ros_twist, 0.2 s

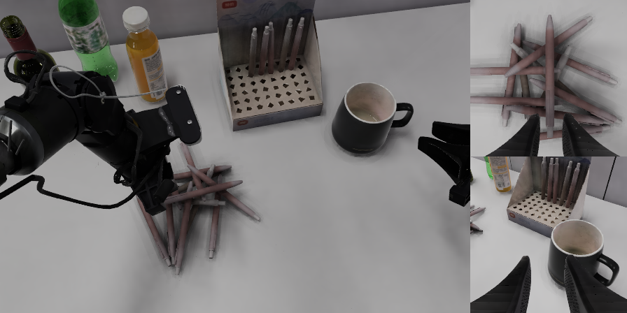R 306 -267 170, 74 57 -36, 61 -79 0, 25. L 321 93 115, 6 -29 -96, -98 -19 0, 17. Camera 13 38 697, 49 -7 -87, -13 -99 0

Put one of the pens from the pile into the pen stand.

right_twist: {linear: {x: 0.000, y: 0.000, z: 0.000}, angular: {x: 0.00, y: 0.00, z: 0.00}}
right_gripper: {position: 0.025}
left_twist: {linear: {x: -0.003, y: 0.018, z: -0.148}, angular: {x: -0.06, y: 0.00, z: 0.00}}
left_gripper: {position: 0.017}
